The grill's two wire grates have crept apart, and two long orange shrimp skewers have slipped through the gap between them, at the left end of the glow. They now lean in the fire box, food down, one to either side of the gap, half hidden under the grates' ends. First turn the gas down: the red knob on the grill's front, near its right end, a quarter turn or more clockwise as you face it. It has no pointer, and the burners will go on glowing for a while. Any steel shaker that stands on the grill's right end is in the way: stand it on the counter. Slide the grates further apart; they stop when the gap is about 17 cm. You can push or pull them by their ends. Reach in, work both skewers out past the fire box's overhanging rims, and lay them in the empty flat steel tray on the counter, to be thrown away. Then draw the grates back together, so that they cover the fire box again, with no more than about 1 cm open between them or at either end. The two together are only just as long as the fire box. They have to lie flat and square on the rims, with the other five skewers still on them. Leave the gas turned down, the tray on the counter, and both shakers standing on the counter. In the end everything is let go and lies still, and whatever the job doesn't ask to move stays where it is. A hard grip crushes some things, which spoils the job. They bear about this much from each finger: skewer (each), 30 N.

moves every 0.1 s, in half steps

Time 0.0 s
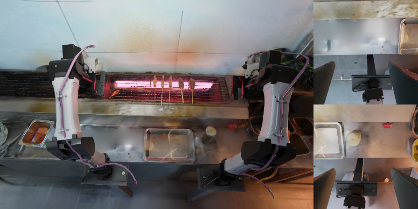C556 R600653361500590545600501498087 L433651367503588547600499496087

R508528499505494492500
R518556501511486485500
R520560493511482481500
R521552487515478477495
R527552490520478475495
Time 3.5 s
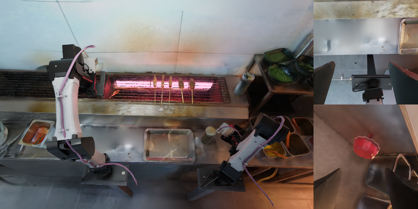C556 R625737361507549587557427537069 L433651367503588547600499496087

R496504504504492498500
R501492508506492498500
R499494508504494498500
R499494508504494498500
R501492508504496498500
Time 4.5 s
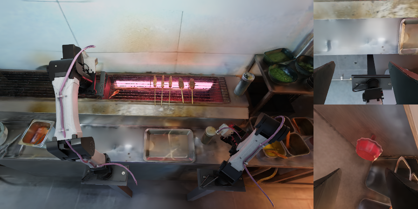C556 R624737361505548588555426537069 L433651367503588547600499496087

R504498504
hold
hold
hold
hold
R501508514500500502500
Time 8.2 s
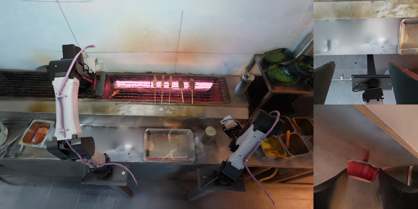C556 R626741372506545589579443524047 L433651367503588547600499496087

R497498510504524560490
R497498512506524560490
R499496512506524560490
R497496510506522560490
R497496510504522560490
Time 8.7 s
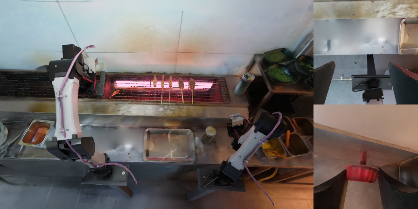C556 R626741373505545589596472509045 L433651367503588547600499496087

R497494508504522560490
R497494508504524560490
R496494506504524560490
R496494506504524560490
R496492504504524562490
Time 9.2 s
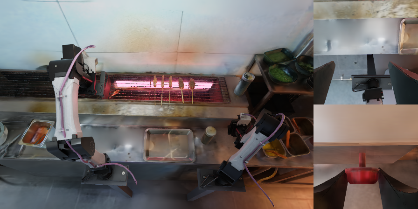C556 R626741373502545589600504495046 L433651367503588547600499496087

R498492504504522562490
R496492504504522562490
R494492504504520560490
R494494502504520560490
R492494503502520562490
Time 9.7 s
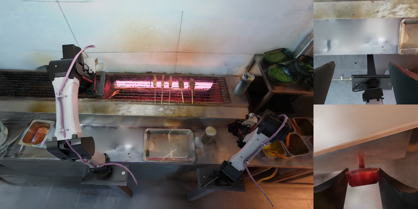C556 R626741374500544590593532484045 L433651367503588547600499496087

R492494503502520564490
R494494502502520564490
R492494501502522564490
R492494501500522566490
R492494501498522566490
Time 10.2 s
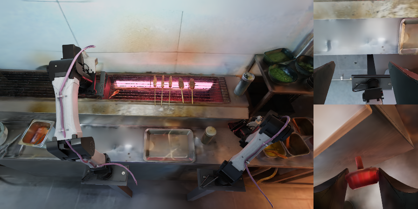C556 R626741374497543590574562473046 L433651367503588547600499496087

R490494499498522568490
R490494499498520566490
R490494499498520568490
R490492499499516554490
R492492501501512540490
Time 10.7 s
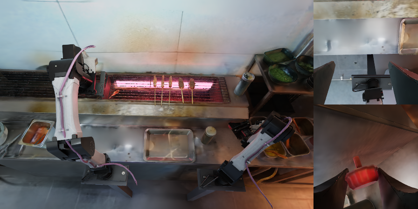C556 R626741374494543590551579465045 L433651367503588547600499496087

R492492501500508528490
R494492500502506524490
R496492500501506522490
R496492500501506522490
R494492500501506520490
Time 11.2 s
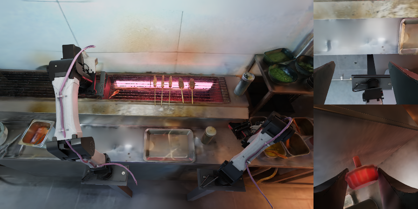C556 R626741374494543590547581465046 L433651367503588547600499496087

R494492502501504518490
R494492502501504516490
R494492502501504514490
R494492502501504514526
R496492500501504514526
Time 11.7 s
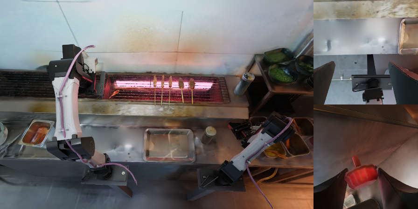C556 R626742373494544589542582462057 L433651367503588547600499496087

R498490500501502512523
R497480510506496500500
R497478512508494494500
R499478512509492491500
R499478512509492491500
R497466486505488486500
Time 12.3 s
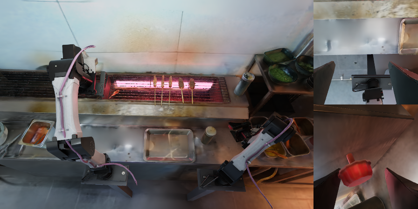C556 R625743372494546589535584459069 L433651367503588547600499496087

R497454458503486480500
R497452454504486476500
R503450448506482464500
R494454442499480460500
R493446454499476450500
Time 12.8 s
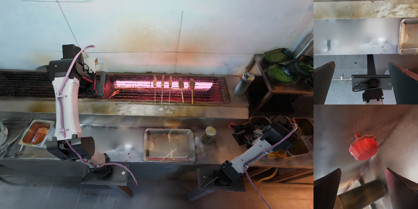C556 R623735363492550586540581457070 L433651367503588547600499496087

R500440474500472438500
R499444486498470434505
R499450488494472432505
R499454492492472432506
R504454494492474430500
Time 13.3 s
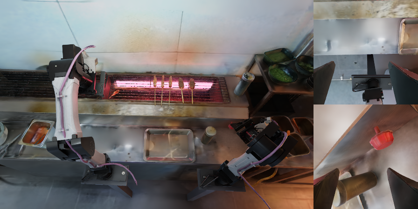C556 R621723360494555583566565462077 L433651367503588547600499496087

R510452497492474430500
R514446501494476430500
R518442503493476428505
R520440505493476428505
R520436505492476430505
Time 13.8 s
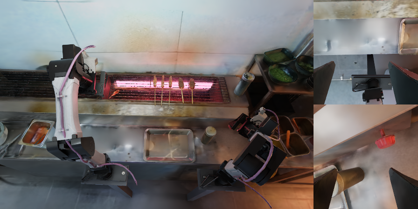C556 R618714360500562579587539470083 L433651367503588547600499496087

R522434507492478432500
R525424516492482438500
R525418522490486444500
R528406534491492452500
R531396540489498459500
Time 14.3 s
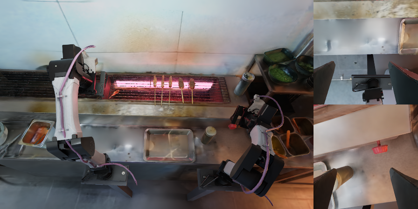C556 R618700364508567574596515477084 L433651367503588547600499496087

R533384552490504467500
R534384560488510475500
R534386566485514481500
R532384568485518487500
R535390576489518487500
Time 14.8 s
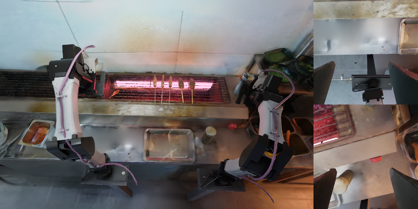C556 R621677378515573566595507471084 L433651367503588547600499496087

R535400582491516487500
R533438570493510488500
R530468554497506488500
R524490535497502488500
R518492527497500488500
